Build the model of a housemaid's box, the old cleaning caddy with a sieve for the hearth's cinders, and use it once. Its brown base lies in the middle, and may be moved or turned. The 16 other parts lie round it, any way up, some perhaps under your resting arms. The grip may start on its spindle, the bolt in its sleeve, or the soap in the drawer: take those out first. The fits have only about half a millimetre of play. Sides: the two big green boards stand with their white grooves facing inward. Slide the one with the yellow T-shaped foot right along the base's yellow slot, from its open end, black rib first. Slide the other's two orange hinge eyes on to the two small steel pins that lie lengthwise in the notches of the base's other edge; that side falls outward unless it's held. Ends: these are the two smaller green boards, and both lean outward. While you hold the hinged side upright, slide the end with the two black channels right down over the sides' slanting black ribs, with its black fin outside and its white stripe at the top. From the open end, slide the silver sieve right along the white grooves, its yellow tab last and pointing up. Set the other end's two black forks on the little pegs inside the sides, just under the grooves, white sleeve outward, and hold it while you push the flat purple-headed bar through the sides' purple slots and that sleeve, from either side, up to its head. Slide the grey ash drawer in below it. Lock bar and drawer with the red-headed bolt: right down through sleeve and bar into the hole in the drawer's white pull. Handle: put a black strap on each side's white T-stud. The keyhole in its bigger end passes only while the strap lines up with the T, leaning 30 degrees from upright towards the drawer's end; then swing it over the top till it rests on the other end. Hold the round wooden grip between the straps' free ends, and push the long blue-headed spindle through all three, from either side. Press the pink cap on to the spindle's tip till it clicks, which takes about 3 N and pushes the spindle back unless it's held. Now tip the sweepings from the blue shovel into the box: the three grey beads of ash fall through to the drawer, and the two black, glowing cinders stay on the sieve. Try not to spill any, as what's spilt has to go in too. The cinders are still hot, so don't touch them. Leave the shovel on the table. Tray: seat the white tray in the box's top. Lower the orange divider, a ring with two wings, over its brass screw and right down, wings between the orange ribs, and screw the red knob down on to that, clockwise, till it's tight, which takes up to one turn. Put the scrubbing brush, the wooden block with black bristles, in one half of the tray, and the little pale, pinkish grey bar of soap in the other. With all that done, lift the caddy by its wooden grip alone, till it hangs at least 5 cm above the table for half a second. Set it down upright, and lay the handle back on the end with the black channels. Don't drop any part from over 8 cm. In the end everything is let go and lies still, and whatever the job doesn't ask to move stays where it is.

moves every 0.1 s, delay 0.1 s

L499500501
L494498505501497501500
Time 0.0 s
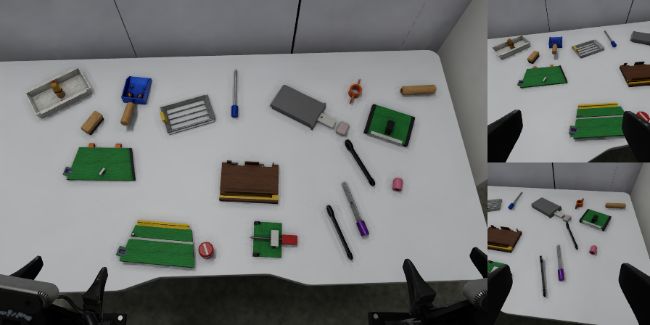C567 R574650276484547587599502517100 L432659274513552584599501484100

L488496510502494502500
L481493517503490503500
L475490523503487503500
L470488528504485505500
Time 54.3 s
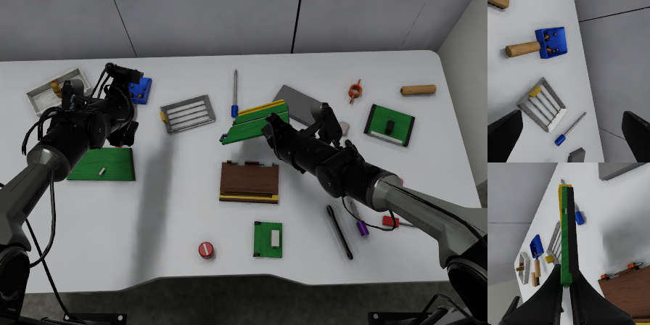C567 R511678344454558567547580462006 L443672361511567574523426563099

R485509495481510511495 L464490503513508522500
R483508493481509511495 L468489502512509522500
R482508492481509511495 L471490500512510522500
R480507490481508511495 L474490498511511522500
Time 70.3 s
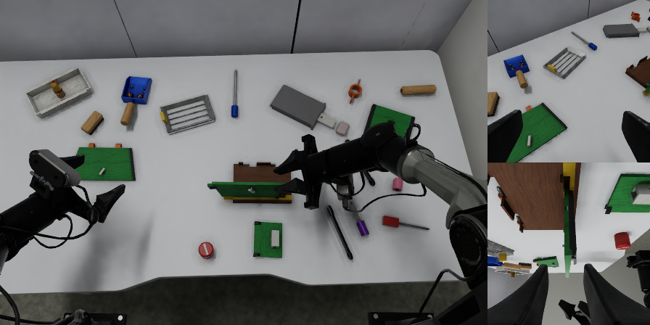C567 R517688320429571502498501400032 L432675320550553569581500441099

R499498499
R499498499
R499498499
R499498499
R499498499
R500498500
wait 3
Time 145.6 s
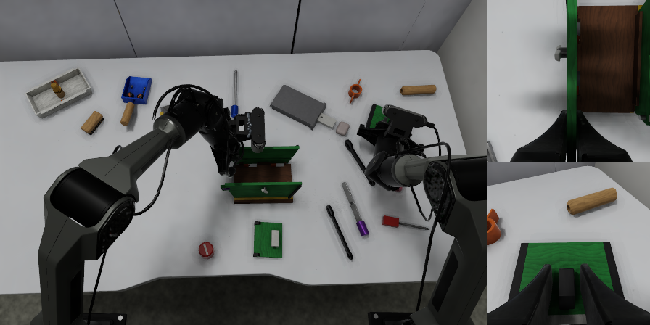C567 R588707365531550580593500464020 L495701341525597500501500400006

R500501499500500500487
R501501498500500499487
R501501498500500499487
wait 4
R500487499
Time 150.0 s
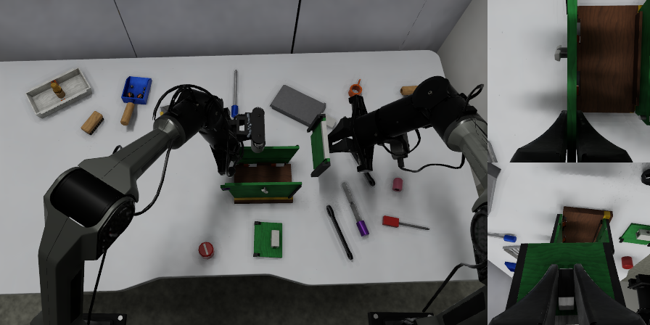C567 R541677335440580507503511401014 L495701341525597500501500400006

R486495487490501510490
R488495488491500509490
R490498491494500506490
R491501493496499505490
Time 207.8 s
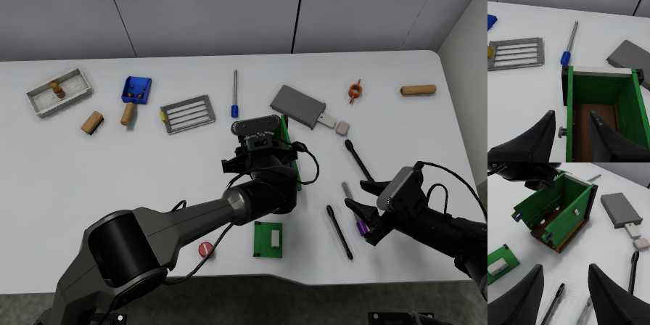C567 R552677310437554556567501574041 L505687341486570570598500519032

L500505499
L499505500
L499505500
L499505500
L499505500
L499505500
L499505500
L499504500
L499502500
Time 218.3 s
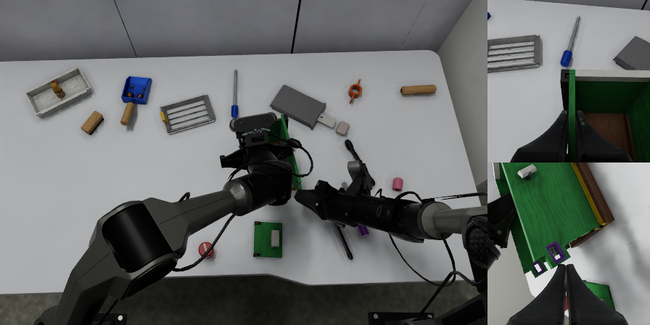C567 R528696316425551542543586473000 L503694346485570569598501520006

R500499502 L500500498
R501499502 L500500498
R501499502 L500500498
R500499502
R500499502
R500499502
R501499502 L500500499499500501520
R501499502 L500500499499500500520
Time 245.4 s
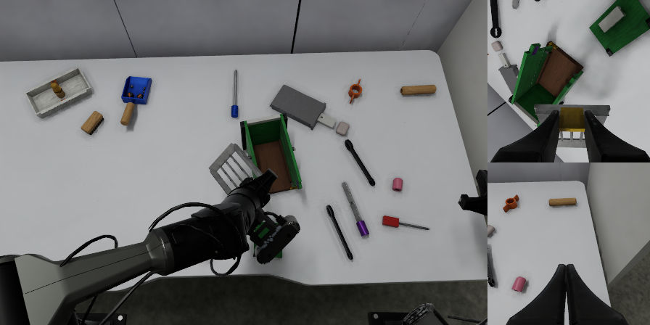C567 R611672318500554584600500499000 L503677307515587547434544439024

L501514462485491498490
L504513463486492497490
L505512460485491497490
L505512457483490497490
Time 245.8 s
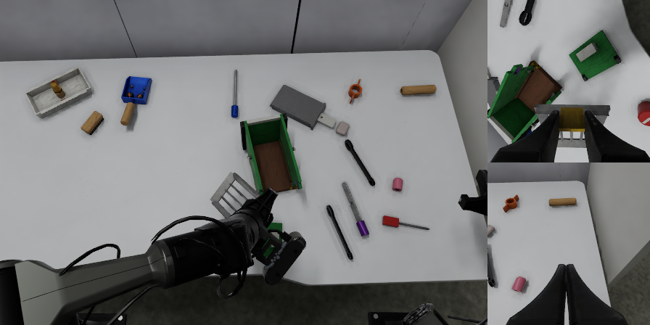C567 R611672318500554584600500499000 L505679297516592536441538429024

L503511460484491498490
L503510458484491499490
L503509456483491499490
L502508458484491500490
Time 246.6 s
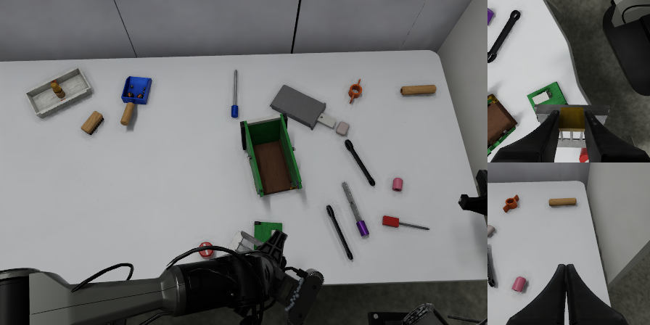C567 R611672318500554584600500499000 L512684274518597514450521416024

L508516510509518514490
L507516513511519515490
L507516514511519515490
L507516514511519516490
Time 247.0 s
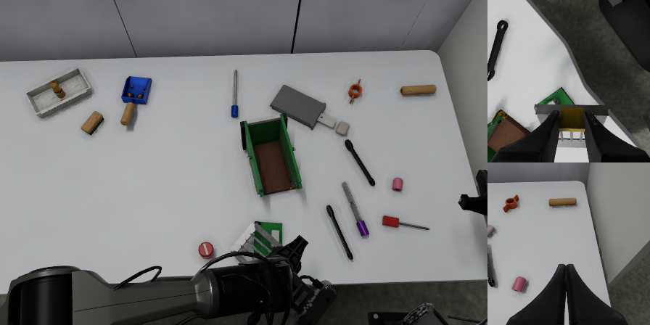C567 R611672318500554584600500499000 L516688277509597520433521429024

L507515514511519516490
L507515514511519516490
L507515514511519517490
L508515514511519517490
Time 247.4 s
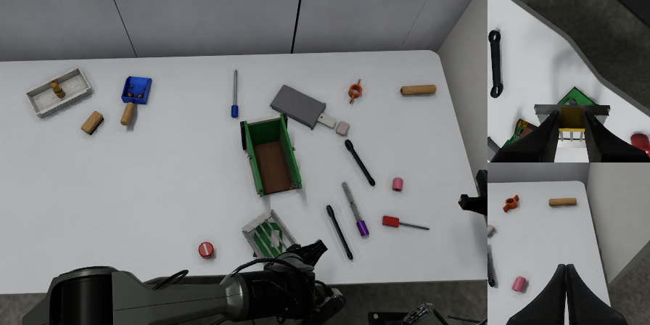C567 R611672318500554584600500499000 L520692281502595531417519447024

L508515514511519518490
L507515515511518518490
L502511511507512513490
L499508512506509511490
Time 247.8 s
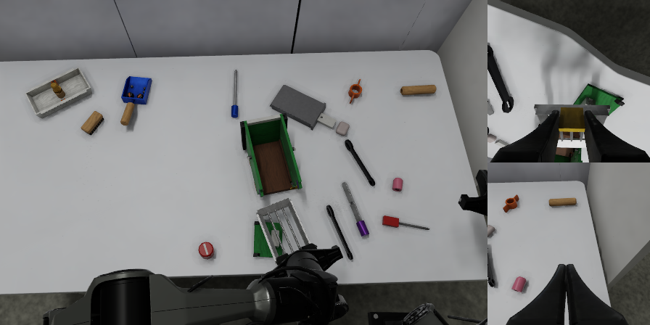C567 R611672318500554584600500499000 L525696285496591541406511467024

L498507512505507510490
L499507513505507510490
L497507513505506510490
L495505510504503508490
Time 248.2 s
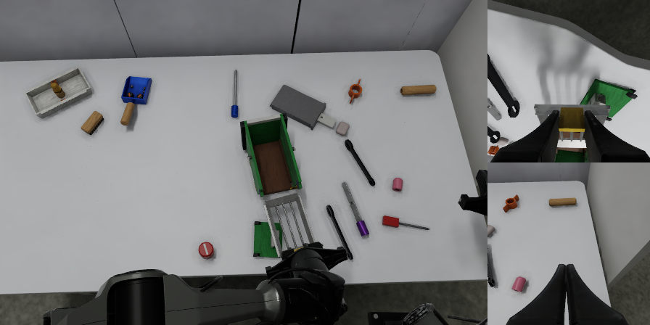C567 R611672318500554584600500499000 L527698288495589546403506476024

L493504510502501507490
L492503511501500505490
L492503513501500505490
L492503514501499504490
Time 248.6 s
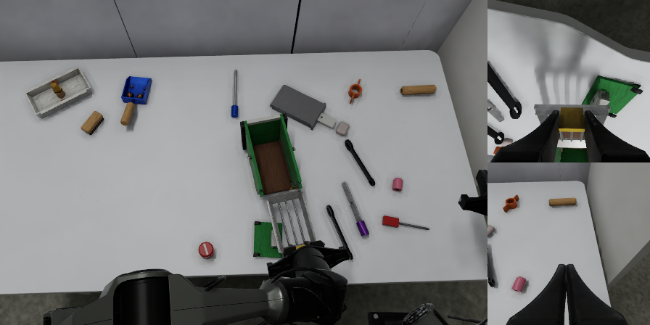C567 R611672318500554584600500499000 L527699289494588548402504479024

L492503511501499504490
L494503508501500504490
L495503505501500504490
L495503505501500504490
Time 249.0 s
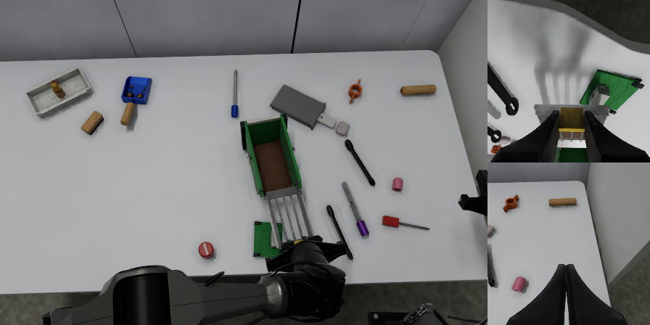C567 R611672318500554584600500499000 L526698291493588548402504479024

L495503505501500503490
L495503504500500503490
L495504504500500504490
L494504504500499504490
L494503504500499504490
L494503504500499504490
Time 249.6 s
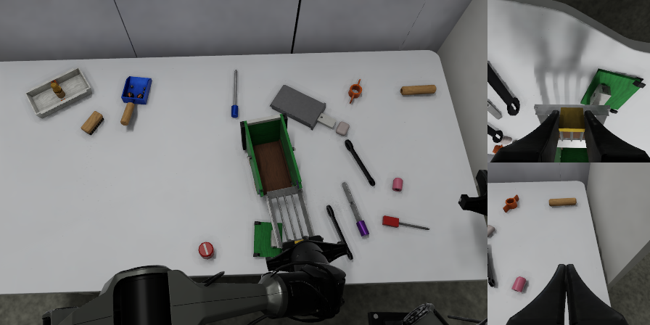C567 R611672318500554584600500499000 L527698292493587548402504480024

L494504504500499504490
L493504504500499504490
L493504504500499504490
L493504504500499504490
L493504504500499504490
L493504504500499504490
L494503503500499503490
L495502502
L497501501
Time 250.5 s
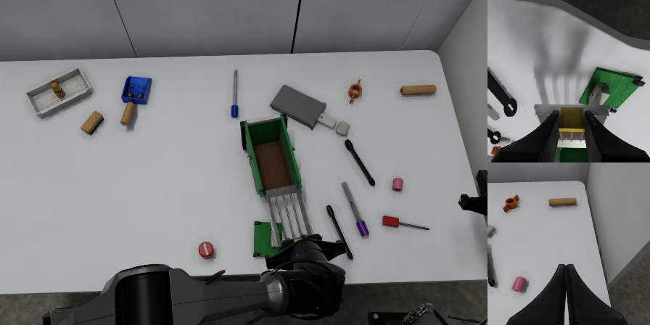C567 R611672318500554584600500499000 L526699292492587548402502480024

L497501501
L497501501
L497501501
L497501501
L497501501
L497501501
L497501501
L498500501
L498500501
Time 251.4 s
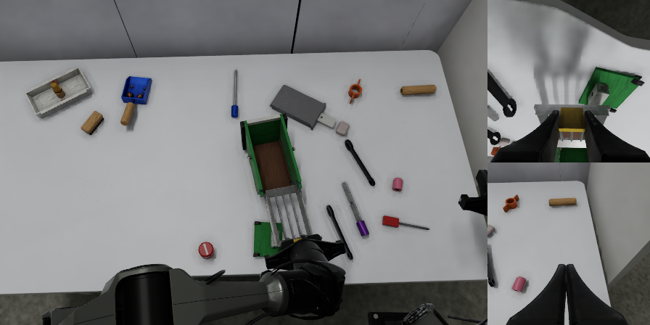C567 R611672318500554584600500499000 L526699292491587548402501480024

L498500501
L498501501
L498501501
hold
L498500501
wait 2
L496500500
L494500500
L494500500
L496499500
L498498500
L501497498
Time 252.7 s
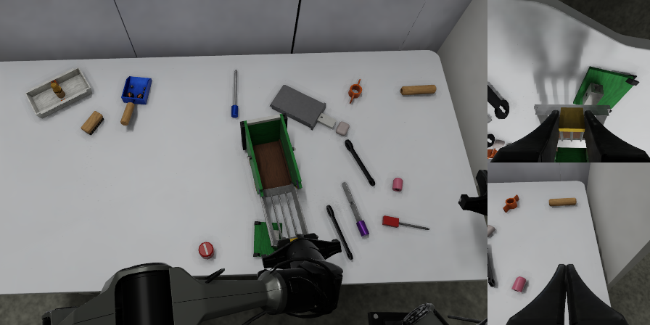C567 R611672318500554584600500499000 L524700293489587548402499479024

L501497498
L501497498
L502497498
L502497498
L502497498
L502497498
L502497498
L501498498
L501498498
L501499498
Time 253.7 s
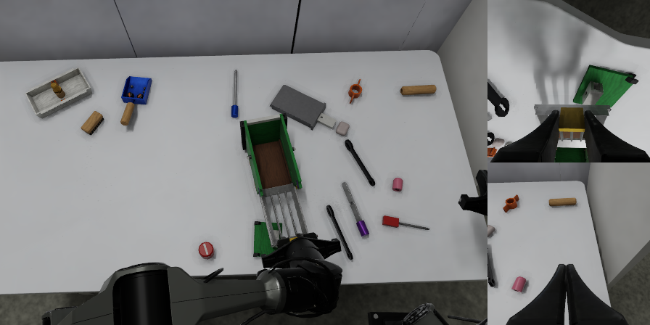C567 R611672318500554584600500499000 L524699293490587548402500479024

hold
hold
L502500498
L502500497
L502501498
L502501498
L502500498
L502500498
L502500498
L502500498
L502500498
L502500498
L502500498
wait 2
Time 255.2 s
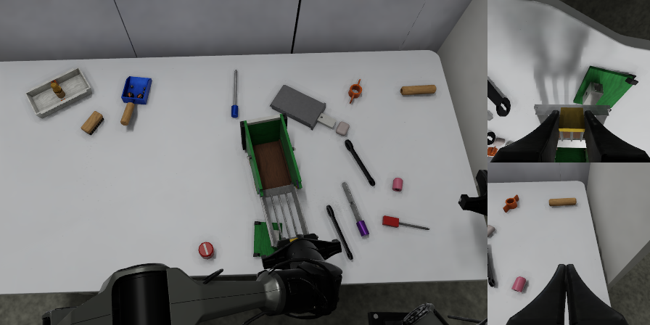C567 R611672318500554584600500499000 L524699293490587548402501479024

hold
hold
L501500501
L501501501
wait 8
L500500502
L500500504
L500499505
L500499505
L499500505
L499500506
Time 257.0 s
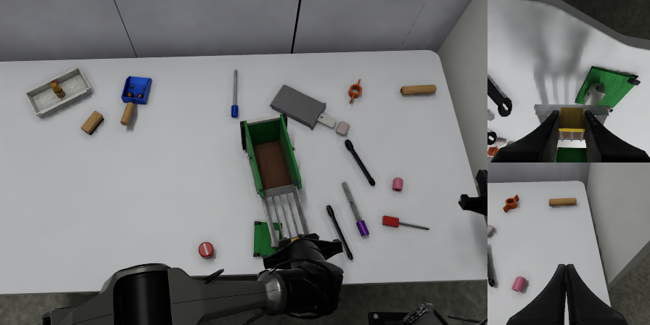C567 R611672318500554584600500499000 L524699293490587548402501479024

L499500506
L499500506
L500500505
L500500503
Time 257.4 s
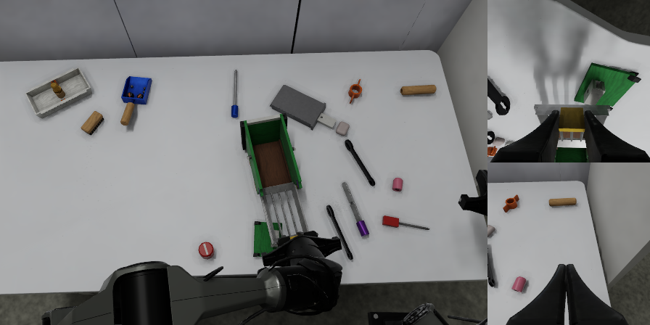C567 R611672318500554584600500499000 L524699294490587548402500479024

L500500503
L500500503
L500500503
L500500503
L500500502
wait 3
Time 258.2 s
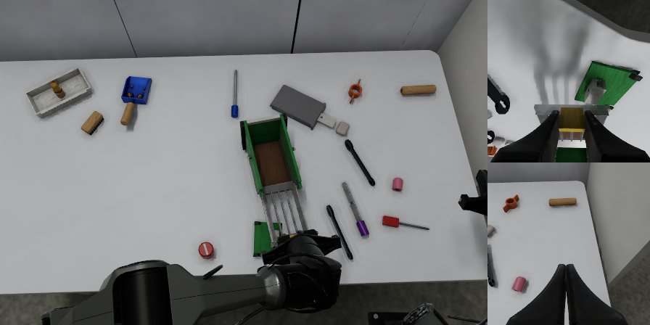C567 R611672318500554584600500499000 L524699295490587548402501479024

L500500505
L499500509
L498499511
L499499509
L499500508
L500499508
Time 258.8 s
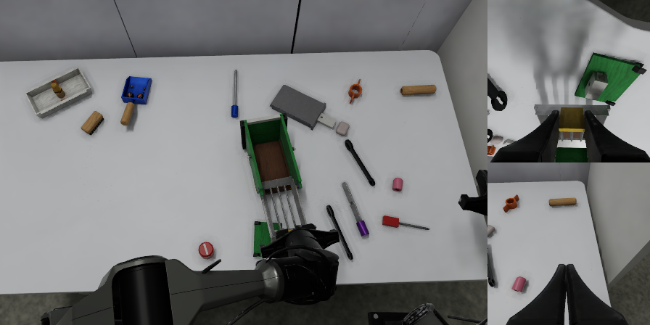C567 R611672318500554584600500499000 L523699298490587548402500479024

L500499506
L500499506
L500500507
L500500505
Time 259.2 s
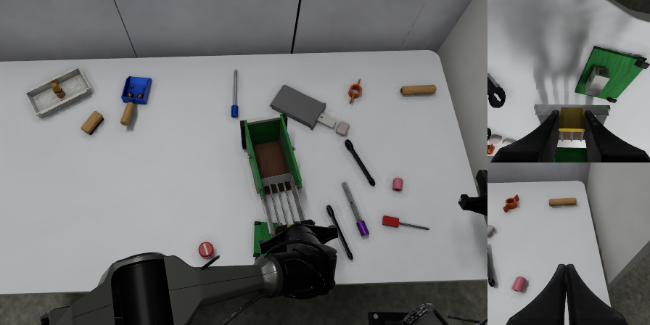C567 R611672318500554584600500499000 L523699299490587548402500479024

L500500503
L501500501
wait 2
L500500507
L498500514
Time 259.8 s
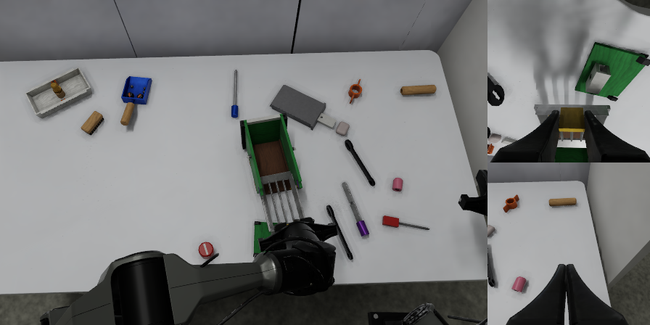C567 R611672318500554584600500499000 L523699300490587548402500479024

L497500519
L497500520
L497500520
L497500520
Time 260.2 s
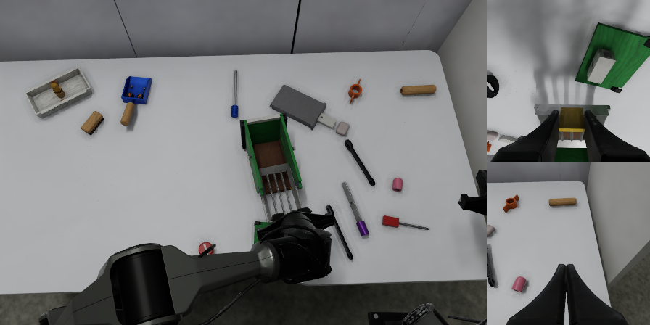C567 R611672318500554584600500500000 L521699306490587548402500479024

L497500520
L497500520501500500490
L497500519
L497500519
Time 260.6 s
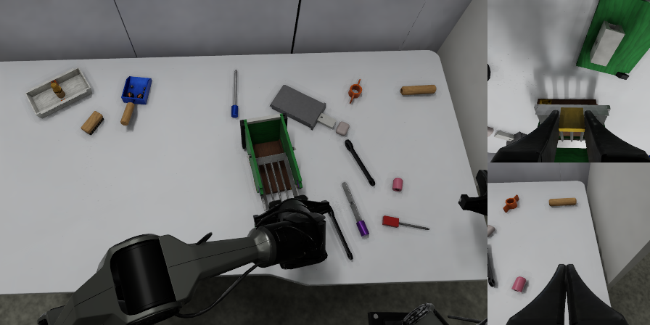C567 R611672318500554584600500500000 L520699312490587548402500479024

L497499520
L497499520
L499499513
L499499511
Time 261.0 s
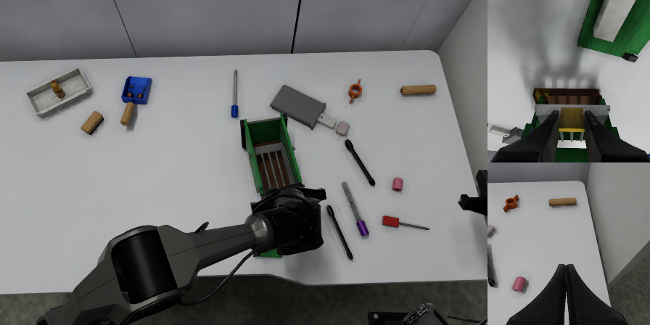C567 R611672318500554584600500500000 L519700319490587548402500479024

L499499510
L499500511
L499500509
L500499507
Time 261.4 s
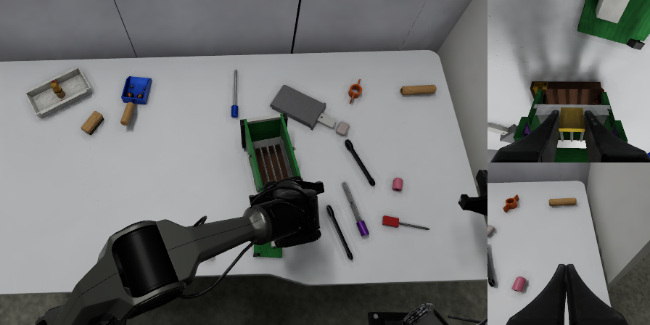C567 R611672318500554584600500500000 L518700322490587549402500479024

L500499507
L499499508
L499499509
L499500506
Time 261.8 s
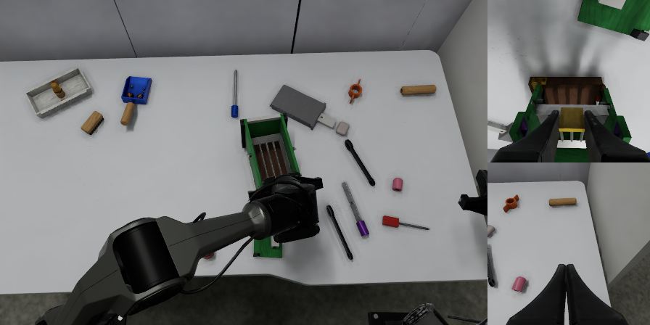C567 R611672318500554584600500500000 L518700324489587549402500479024

L500500504
hold
hold
hold
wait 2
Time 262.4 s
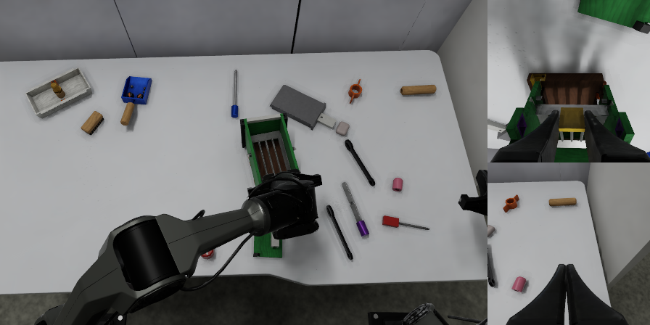C567 R611672318500554584600500500000 L517700326489587549402500479024

hold
hold
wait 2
L500500499500500500514
L500500499500500500512
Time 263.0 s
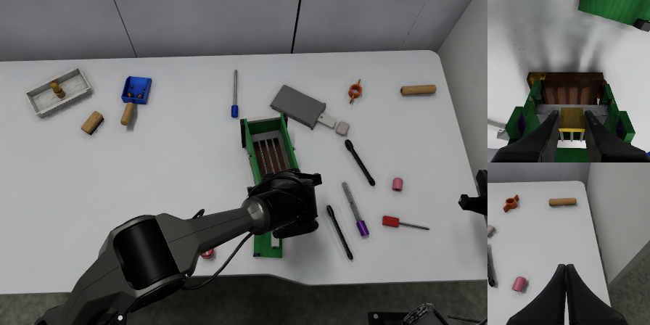C567 R611672318500554584600500500000 L517700326490587549402500479024

L500500499500500500510
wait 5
L501492494
L502484489
L503478486
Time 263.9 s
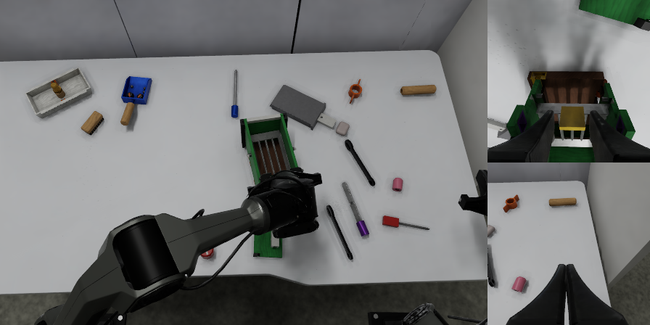C567 R611672318500554584600500500000 L518699326490587549402500479035

L503476483
L502483487
L501491492
L500497496
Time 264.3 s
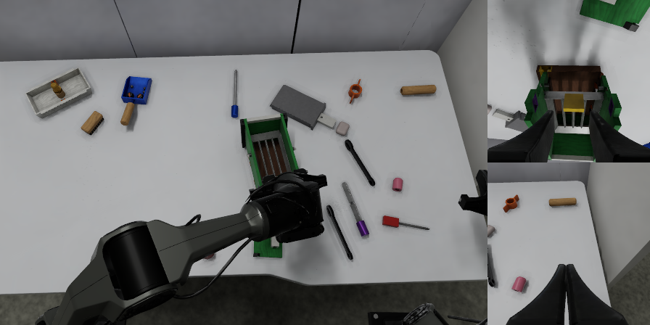C567 R611672318500554584600500500000 L519692322491587549402501479035

L500499497
L500499497
L500499497
L500499497
L500500498
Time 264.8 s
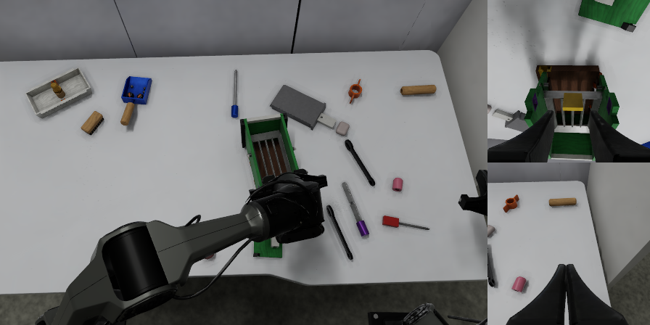C567 R611672318500554584600500500000 L518692322490587549402500479035

hold
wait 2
L496498502500493496500
L491496503500486493500
L488495504500480489500
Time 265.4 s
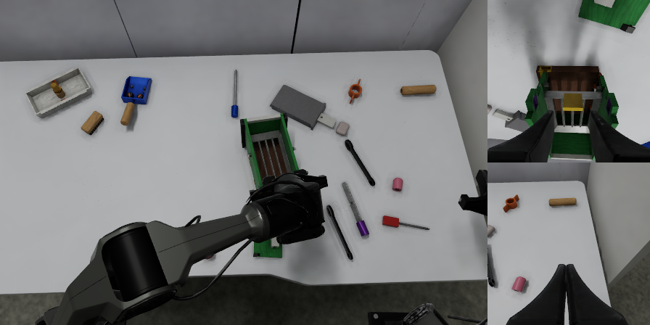C567 R611672318500554584600500500000 L519691322490587549403502477035

L485496505500477489500
L482498505500476489500
L482499505500477489500
R488501509502499506500 L482499504501478490500
